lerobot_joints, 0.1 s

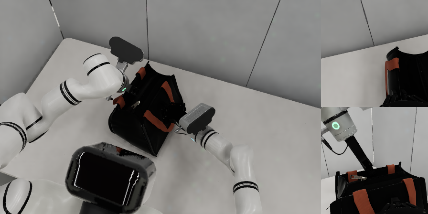R joints 29 122 -97 -53 -79 -41 85, 456 50 133, 48 82 -32, 86 -51 -1, 0. L joints -48 -108 101 90 160 97 -209, 466 168 158, 48 6 -88, -16 -98 -15, 14. Camera -48 -120 1012, 48 17 -86, 33 -94 0
{"right_j1.pos": 28.8, "right_j2.pos": 121.5, "right_j3.pos": -97.1, "right_j4.pos": -53.5, "right_j5.pos": -79.0, "right_j6.pos": -41.5, "right_j7.pos": 85.1, "right_grip.pos": 0, "left_j1.pos": -47.8, "left_j2.pos": -108.0, "left_j3.pos": 100.6, "left_j4.pos": 90.0, "left_j5.pos": 160.4, "left_j6.pos": 96.6, "left_j7.pos": -209.0, "left_grip.pos": 22}

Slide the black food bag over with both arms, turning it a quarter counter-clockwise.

{"right_j1.pos": 29.7, "right_j2.pos": 122.1, "right_j3.pos": -98.9, "right_j4.pos": -54.6, "right_j5.pos": -80.9, "right_j6.pos": -39.8, "right_j7.pos": 88.1, "right_grip.pos": 0, "left_j1.pos": -46.5, "left_j2.pos": -108.6, "left_j3.pos": 101.2, "left_j4.pos": 93.3, "left_j5.pos": 162.4, "left_j6.pos": 100.0, "left_j7.pos": -213.7, "left_grip.pos": 0}
